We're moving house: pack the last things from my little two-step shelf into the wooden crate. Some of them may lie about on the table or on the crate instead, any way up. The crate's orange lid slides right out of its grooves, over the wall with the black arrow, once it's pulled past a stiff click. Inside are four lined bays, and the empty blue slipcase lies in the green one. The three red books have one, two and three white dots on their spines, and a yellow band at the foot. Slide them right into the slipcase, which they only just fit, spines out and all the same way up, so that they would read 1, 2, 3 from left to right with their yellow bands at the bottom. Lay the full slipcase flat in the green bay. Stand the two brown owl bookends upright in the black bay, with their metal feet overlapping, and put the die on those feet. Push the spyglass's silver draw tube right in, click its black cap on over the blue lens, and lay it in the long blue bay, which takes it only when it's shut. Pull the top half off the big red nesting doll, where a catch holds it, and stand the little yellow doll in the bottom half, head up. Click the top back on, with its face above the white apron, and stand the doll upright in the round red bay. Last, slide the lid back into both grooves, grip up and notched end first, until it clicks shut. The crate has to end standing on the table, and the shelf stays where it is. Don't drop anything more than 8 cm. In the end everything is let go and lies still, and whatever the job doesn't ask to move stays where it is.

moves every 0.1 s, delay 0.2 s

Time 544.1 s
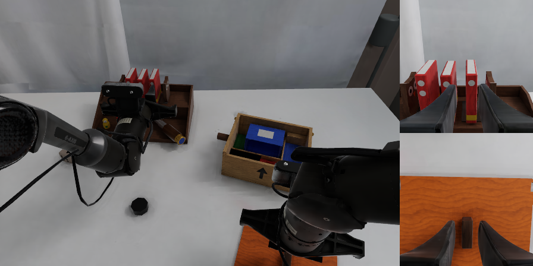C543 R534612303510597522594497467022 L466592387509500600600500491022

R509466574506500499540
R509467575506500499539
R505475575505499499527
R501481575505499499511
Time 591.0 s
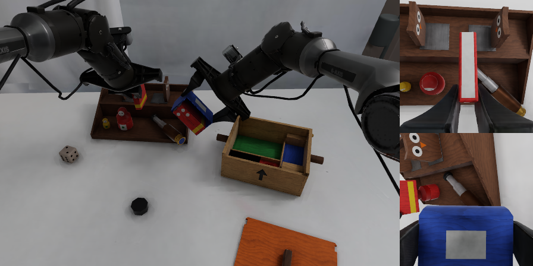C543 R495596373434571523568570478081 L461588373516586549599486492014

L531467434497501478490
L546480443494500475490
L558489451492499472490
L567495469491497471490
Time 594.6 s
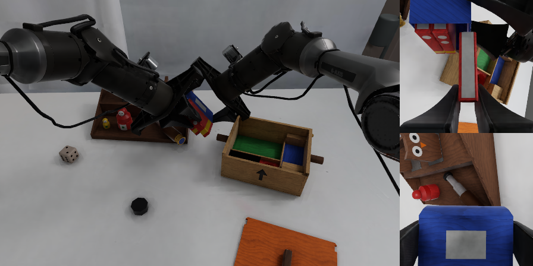C543 R495596373434571523568570478081 L494586351563573528573433512014

L496508502498501502490
L495507504497501502490
L494507506497501502490
L494507506497501502490
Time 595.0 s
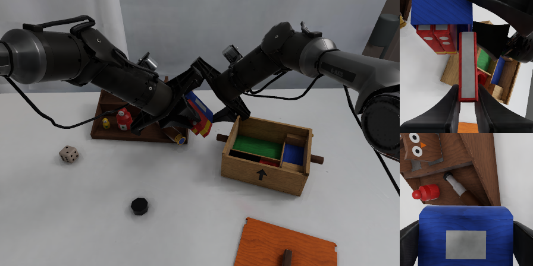C543 R495596373434571523568570478081 L494586351563573528573433512014

L494508507
L494507509498499501490
R498500498 L496507509501497501490
R498500497 L498506509504495501490
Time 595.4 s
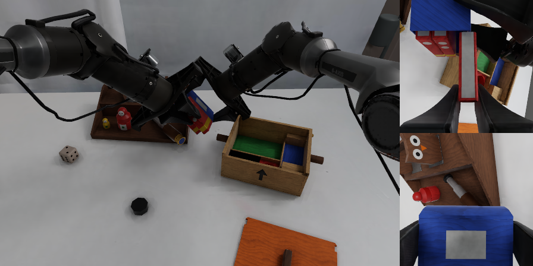C543 R495596374434571524568570478081 L494586353563573526573433511014

R499500497 L500505510506493501490
R498501497 L498505509505494501490
R497501496 L498506509506493501490
R496500496 L498508510507492501490
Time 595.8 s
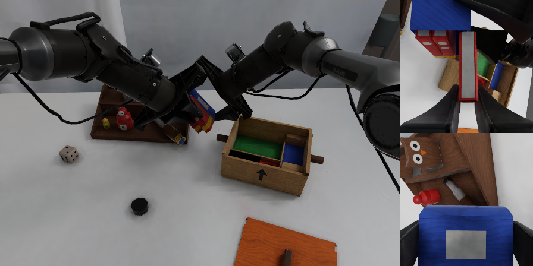C543 R496596375434571525567570477081 L496586354562572531573433511014

R496500496 L497510511506492501490
R496500496 L497511511504494501490
R496500496 L496513510502495501490
R495500495 L495515510501496502490
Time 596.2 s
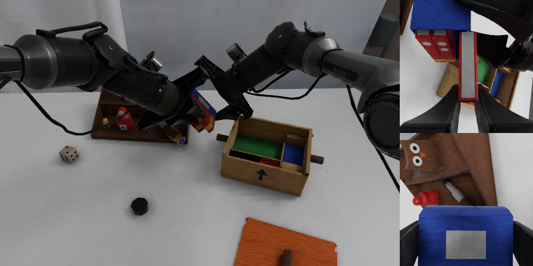C543 R497596375435571526567570477081 L497587355560571537573433511014

R495500495 L494514513501497502490
R494500495 L493513515500497502490
R494500494 L492512517
R493500493499497500490 L491512516
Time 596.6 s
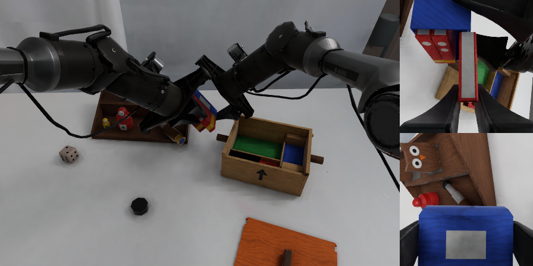C543 R497596376435571526567570476081 L497587355559570539573433511014

R492500491499496500490 L490512514501498502490
R491500490499496500490 L500500500500500500490
R490500490499496500490
R490500490499496500490 L499502501
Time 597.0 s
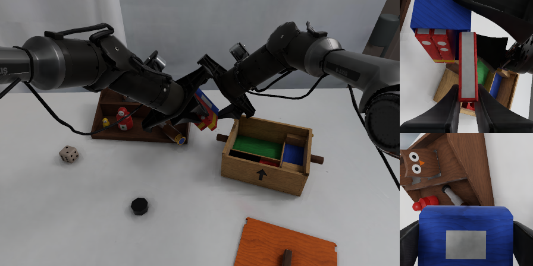C543 R498596377435571528567570476081 L498587356560570538573432511014

R491499490499496501490 L498502503
R492500491499496501490 L497502504
R492499492499497500490 L497502504
R492498493499497500490 L497502505
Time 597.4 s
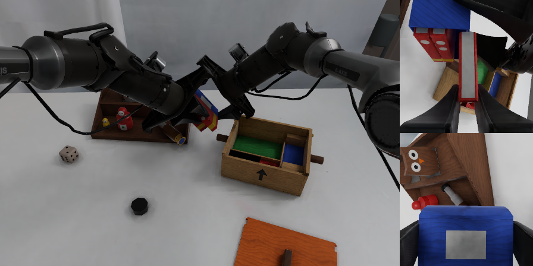C543 R498596377435571527567570476081 L498587356560571537572432512014

R492498493499497501490 L497501505
R492498492499497501490 L492502502500501501490
R493498493499497500490 L488503498497503501490
R493498493 L485504494495506501490
R495498496 L483505493494506501490
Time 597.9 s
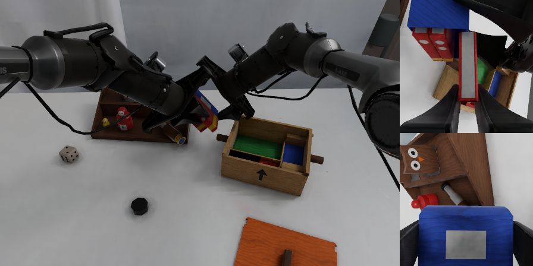C543 R497597376435571526567570477081 L498587355560571536573432512014

R498498499 L487506492495505501490
R501497502 L491506491496503501490
R503497505 L497505489
R504497506 L501503486
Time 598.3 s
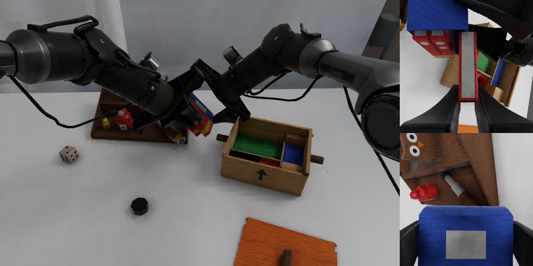C543 R494597373434572522568570478081 L494587351562573528574433511014

R506497508501503501490 L501503489
R508498510502504501490 L501503493
R509500511502504500490 L500504496
R508502510502504500490 L499504498
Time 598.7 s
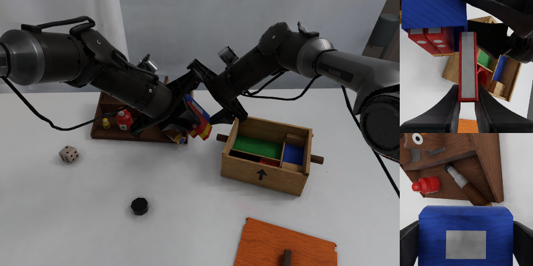C543 R493596371433571520568570479081 L494587349562574527574434511014

R508503509501503499490 L499504498
R507503507 L499504498
R504503503 L499504498
R502505501 L499502498
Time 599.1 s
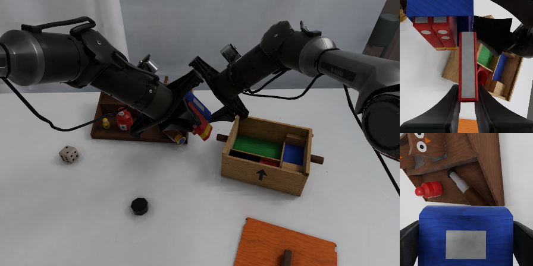C543 R494595373433571523567571479081 L494587349562574527574434512014

R500505500 L500501499
R500504500
R500503499
hold
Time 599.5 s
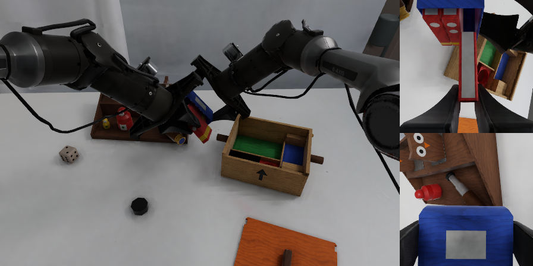C543 R495596373434571523568570478081 L494588348562574526574434512014

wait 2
L499499503499501499490
L498498506
L498498505
L498501503
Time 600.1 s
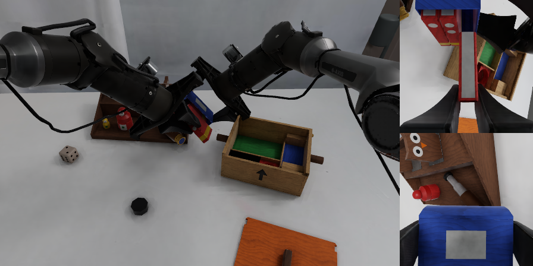C543 R495596373434571523568570478081 L494587348562574527574434512014

L498504501
L499504500
L499504500
L499504501
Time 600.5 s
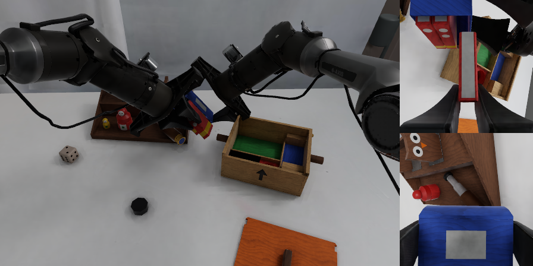C543 R495596373434571523568570478081 L494586349563573526573433512014

L499502501
hold
hold
hold
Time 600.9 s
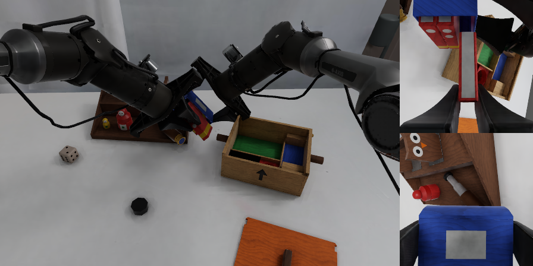C543 R495596373434571523568570478081 L494587349563574525574433512014

hold
L499501501
L498502502499501500490
L498503503
L497503503
L498502502
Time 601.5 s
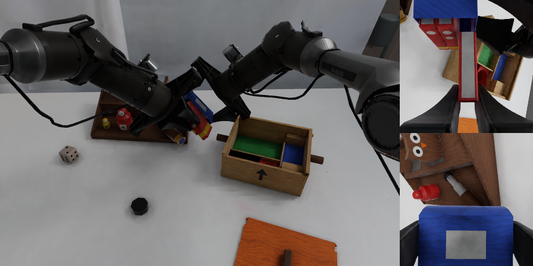C543 R495596373434571523568570478081 L494587350563574525574433512014

hold
hold
hold
L499500502
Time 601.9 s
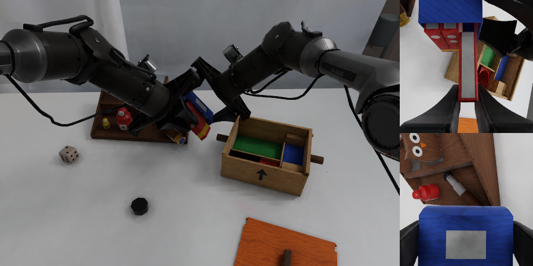C543 R495596373434571523568570478081 L493588350563574524574434511014

L498501503499499500490
L498500506
L498500507
L497500508
L497499508
L497499508
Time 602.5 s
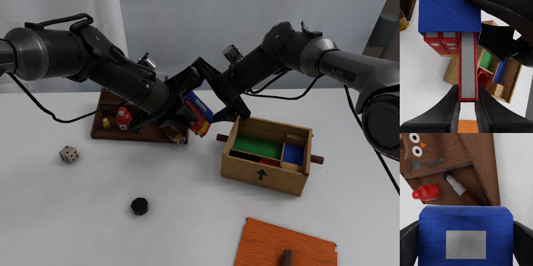C543 R495596373434571523568570478081 L493587353563573524573433512014

L500499506502497501490
L502498506505495500490
L504497507508493500490
L503496506507494500490
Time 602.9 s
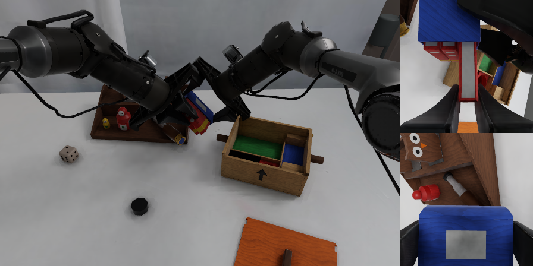C543 R495596373434571523568570478081 L493588354563574524573433513014

L503497506507493500490
L504497507508493500490
L503499506507493500490
L503501505505495500490
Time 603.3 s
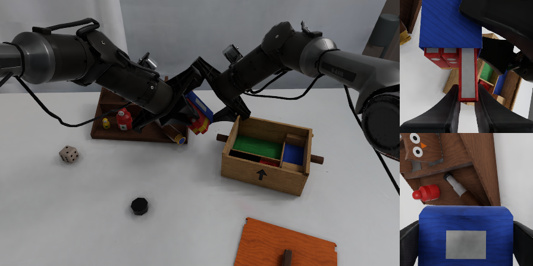C543 R495596373434571523568570478081 L494589356560573533573433513014

L503502504503496500490
L502504503502497501490
L502503502
L501503504
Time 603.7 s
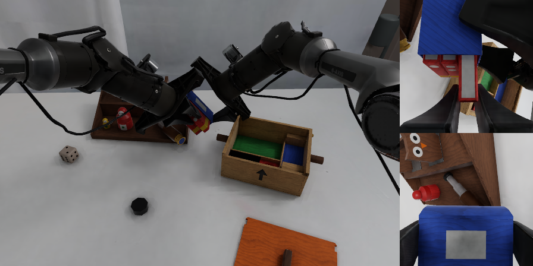C543 R495596373434571523568570478081 L494590358559571538573433513014

L499503506501500501490
L498502508502501502490
L498502507
L498501503
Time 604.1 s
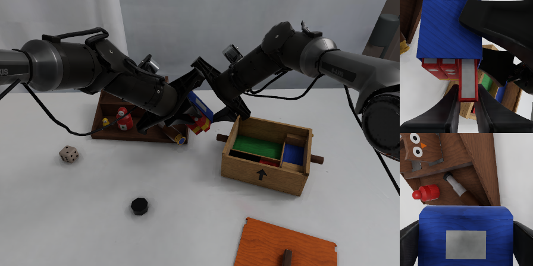C543 R495596373434571523568570478081 L495590359559571538573433514014

L498501501
hold
hold
L499500500501500501514
